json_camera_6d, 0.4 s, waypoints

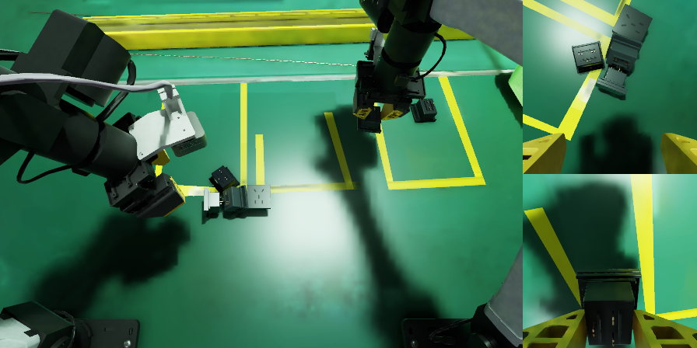R 204 -112 563, 2 45 89, 99 10 -8, 27. L -132 4 441, 39 28 88, 44 78 -44, 62. Camera 563, 0 -39 -92
{"right": {"position": [0.204, -0.112, 0.563], "rotation": [0.128, -0.886, 0.446, 0.992, 0.104, -0.077], "gripper": 0.027}, "left": {"position": [-0.132, 0.004, 0.441], "rotation": [0.810, -0.558, -0.178, 0.441, 0.781, -0.443], "gripper": 0.062}}

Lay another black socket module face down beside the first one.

{"right": {"position": [0.287, -0.143, 0.586], "rotation": [-0.043, -0.905, 0.423, 0.999, -0.042, 0.012], "gripper": 0.000}, "left": {"position": [-0.112, 0.005, 0.457], "rotation": [0.969, -0.244, -0.041, 0.210, 0.898, -0.386], "gripper": 0.062}}
